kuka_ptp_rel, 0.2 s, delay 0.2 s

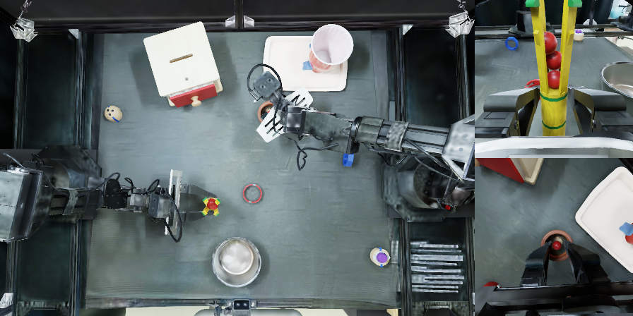R joints -21 13 29 -24 27 48, 186 -81 31, 32 30 -90, 67 -74 -1, 25. L joints -10 18 64 -6 -74 1, -51 67 75, -9 -98 -16, -100 9 0, 29. Camera 3 -6 849, 8 1 -100, 0 -100 -1

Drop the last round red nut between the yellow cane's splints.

R: PTP_REL {A1 -0.07, A2 0.04, A3 0.25, A4 -0.11, A5 -0.36, A6 0.04}
R: GRIP(0.0)
L: PTP_REL {A1 -0.24, A2 0.00, A3 -0.03, A4 -0.25, A5 0.03, A6 0.04}
L: GRIP(0.0)
